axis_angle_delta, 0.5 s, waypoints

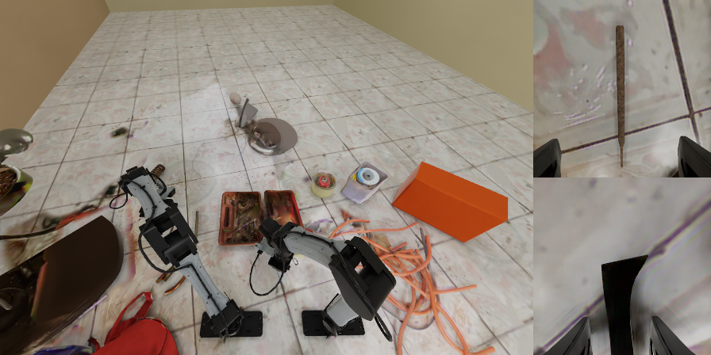R 190 -4 13, -2 -1 -100, 88 -48 -1, 38. L 341 455 96, 0 1 -100, -7 -100 -1, 73. Camera -66 76 841, 64 -3 -77, -1 -100 3

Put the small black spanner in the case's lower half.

right position: 0.5 0.3 -0.2; rotation: 0.60 -0.77 0.19 1.6; gripper: 0.0
left position: -0.9 0.6 -4.5; rotation: 0.55 -0.61 -0.57 0.4; gripper: 3.4
